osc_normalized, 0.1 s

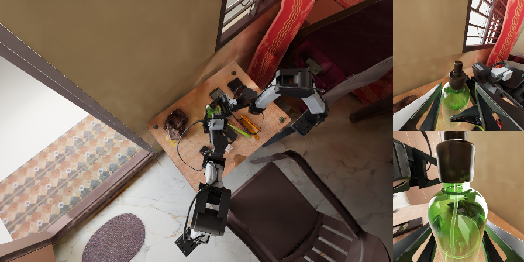R 357 -10 96, 39 92 3, 92 -39 -1, 65. L 333 0 172, 77 -63 -8, -63 -77 9, 60. Camera 161 262 958, 19 -18 -96, -67 -74 0

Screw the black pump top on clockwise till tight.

[0.005, 0.003, 0.089, 0.034, -0.041, -0.003, 0.51, -0.028, 0.027, 0.022, -0.012, 0.060, 0.015, -0.23]
